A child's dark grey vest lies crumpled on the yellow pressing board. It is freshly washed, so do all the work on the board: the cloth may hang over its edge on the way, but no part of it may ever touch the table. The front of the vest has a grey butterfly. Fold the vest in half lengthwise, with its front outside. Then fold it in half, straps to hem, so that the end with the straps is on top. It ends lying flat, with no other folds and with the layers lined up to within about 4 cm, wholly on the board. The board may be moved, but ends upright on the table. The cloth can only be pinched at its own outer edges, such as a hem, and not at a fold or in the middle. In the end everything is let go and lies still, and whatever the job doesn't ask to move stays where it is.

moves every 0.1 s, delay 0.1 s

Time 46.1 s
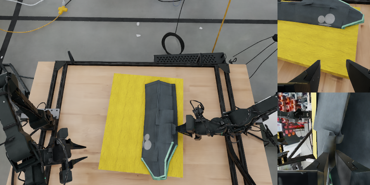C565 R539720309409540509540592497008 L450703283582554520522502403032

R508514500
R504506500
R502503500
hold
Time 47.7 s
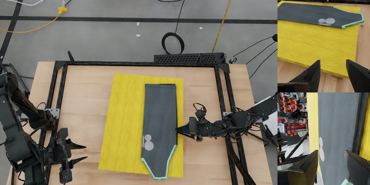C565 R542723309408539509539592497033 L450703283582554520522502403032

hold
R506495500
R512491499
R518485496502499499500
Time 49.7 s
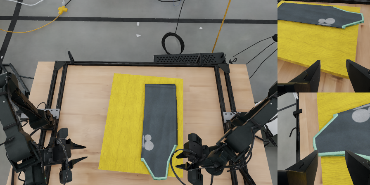C565 R535712271430571492513523596033 L450703283582554520522502403032

R482520468521482494500
R486515476516486495500
R490511483511490497500
R495506492506496498500
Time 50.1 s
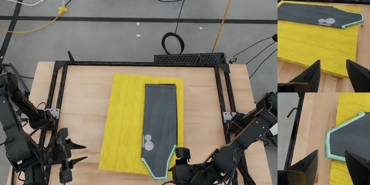C565 R529719261436577495494501600033 L450703283582554520522502403032

R499502497
hold
hold
hold
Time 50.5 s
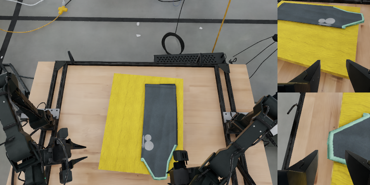C565 R529720261437578496492498600033 L450703283582554520522502403032

R497505500
R494511499
R490517499
R489520498
R491517499
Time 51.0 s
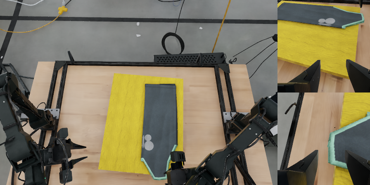C565 R525725260437578497493499600033 L450703283582554520522502403032

R494513499
R497508500
R498506500
R499503500
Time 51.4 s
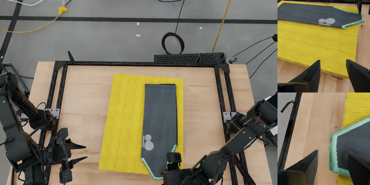C565 R524729260437578496493499600033 L450703283582554520522502403032

hold
hold
hold
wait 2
R500500499499500500466
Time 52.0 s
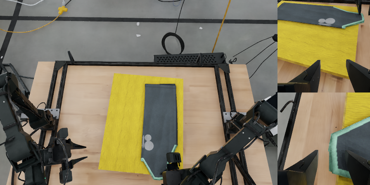C565 R524729260437578496493499600033 L450703283582554520522502403032

R500501500500500500466
R500501500500500500479
R500500500500500501489
R500500500500500500489
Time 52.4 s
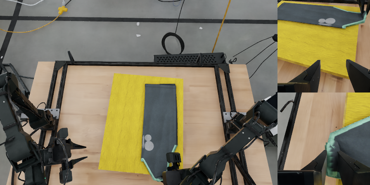C565 R524730260437578496493499600012 L450703283582554520522502403032

R500500500500500500489
hold
hold
hold
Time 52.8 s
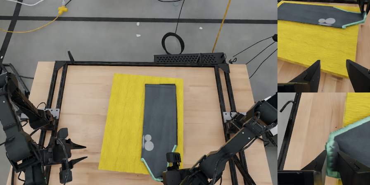C565 R524730260437578496493499600012 L450703283582554520522502403032

R500492502499500500490
R500483504498500500490
R499470509496501500490
R499460513494501500490
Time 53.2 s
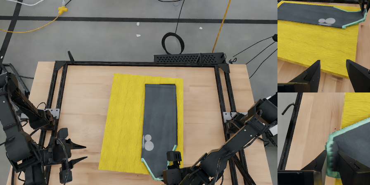C565 R524724262437577495493501600012 L450703283582554520522502403032

R500454520491502500490
R502454525489502500490
R503453528488501500490
R503454529487501499490
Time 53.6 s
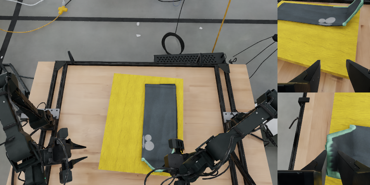C565 R524705271437576485496516599012 L450703283582554520522502403032

R503460535487501499490
R503466541487502500490
R503471545487502500490
R503473548486502500490
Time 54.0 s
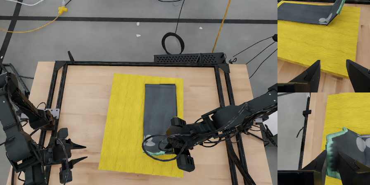C565 R525691287437573474499534594012 L450703283582554520522502403032

R503480550487502500490
R503485551487502501490
R503492552488502501490
R504496553489501500490
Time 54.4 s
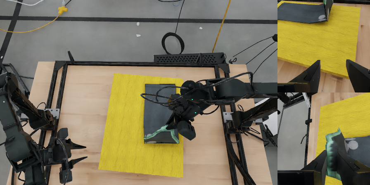C565 R526684308435566463502551586011 L450703283582554520522502403032

R504502553489501500490
R503506553489502500490
R502512553491502500490
R502516552491502500490
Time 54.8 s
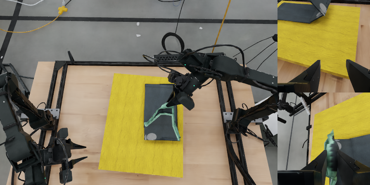C565 R528687330434560455505563577011 L450703283582554520522502403032

R502520550492502501490
R502524549492502501490
R502529545493502501490
R501532542493502501490
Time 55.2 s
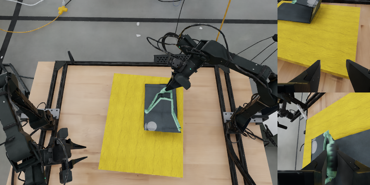C565 R529697349432554451506571570011 L450703283582554520522502403032

R501533534495502500490
R501533528497502500490
R500532519
R500532514499502501490
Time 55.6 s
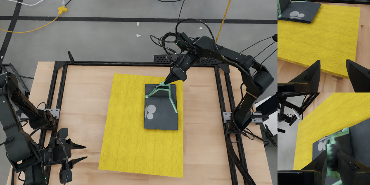C565 R529710361430551450508575566011 L450703283582554520522502403032

R500524509
R500517505
R500508503
R500503501
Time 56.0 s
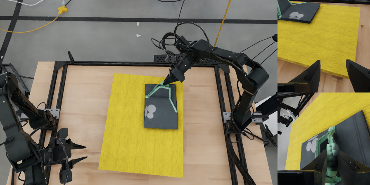C565 R529717363429550450508575565011 L450703283582554520522502403032

hold
hold
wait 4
R500500501500500500519
R501501504500501500519
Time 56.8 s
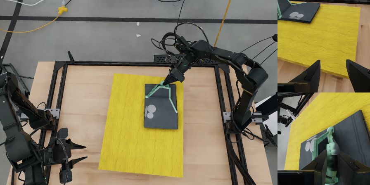C565 R529718363429550450508575565013 L450703283582554520522502403032

R504499507500501500516
R506497510
R513491514
R518485516501499500500
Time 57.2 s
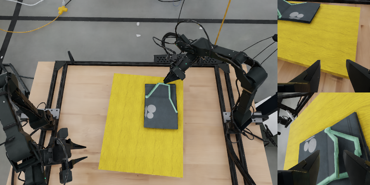C565 R532716367429550451508575565029 L450703283582554520522502403032

R524483509508498503500
R529485499514498505500
R532488487522497508500
R534489480527496510500
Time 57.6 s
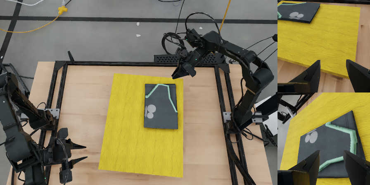C565 R543710367427554458502564577029 L450703283582554520522502403032

R535490477530496511500
R535490476529496511500
R535490477528496510500
R535490477528496510500
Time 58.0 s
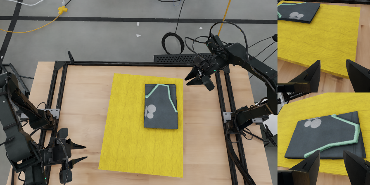C565 R557705358421556475489527596029 L450703283582554520522502403032

R526492482522497508500
R518494487516498506500
R509497493507499503500
R503499498
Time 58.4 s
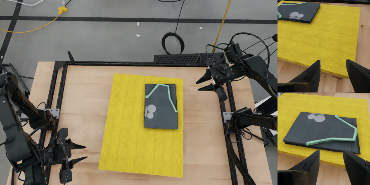C565 R565702352417554486485502599029 L450703283582554520522502403032

hold
hold
hold
hold
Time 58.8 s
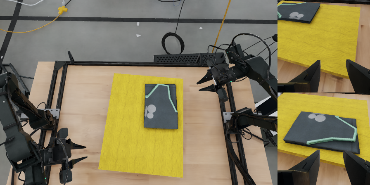C565 R565702352417554486485502599029 L450703283582554520522502403032

hold
hold
hold
hold
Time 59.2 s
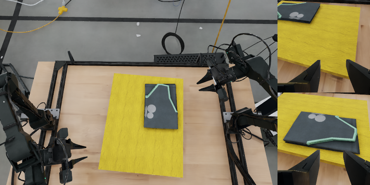C565 R565702352417554486485502599029 L450703283582554520522502403032

hold
hold
hold
hold
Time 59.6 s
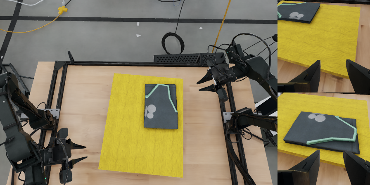C565 R565702352417554486485502599029 L450703283582554520522502403032

hold
hold
hold
hold
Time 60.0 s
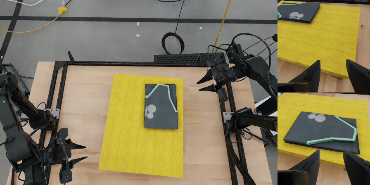C565 R565702352417554486485502599029 L450703283582554520522502403032

done
